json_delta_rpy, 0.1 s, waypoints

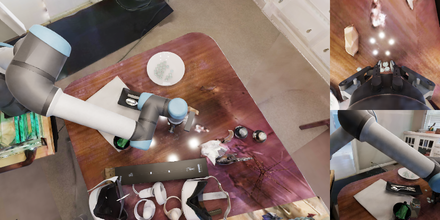R 740 -327 25, 0 0 -100, -60 -80 0, 30. Camera 637 -489 948, 8 26 -96, 96 -29 0

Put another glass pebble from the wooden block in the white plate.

{"arm": {"position": {"x": 0.3, "y": 1.3, "z": -4.7}, "rotation": {"roll": 0.2, "pitch": 0.2, "yaw": 0.3}}}
